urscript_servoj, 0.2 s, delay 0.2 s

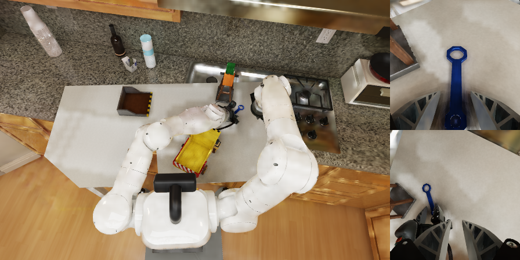R joints -97 75 79 -99 -127 23 -49, 438 -350 225, 32 -11 -94, -89 -39 -25, 17. L joints -11 -109 38 -51 -134 21 12, 564 -296 28, 48 -52 -71, -73 -68 0, 39. Camera -117 -39 1085, 48 -3 -88, -3 -100 2
servoj([-1.6914, 1.3042, 1.3718, -1.7292, -2.2142, 0.4088, -0.8476]) # right
rq_move(205) # right
servoj([-0.1882, -1.8951, 0.6591, -0.8919, -2.3403, 0.3645, 0.2150]) # left
rq_move(140) # left

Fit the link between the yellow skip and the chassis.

servoj([-0.1782, -1.8938, 0.6546, -0.8814, -2.3263, 0.3667, 0.2031]) # left
rq_move(255) # left
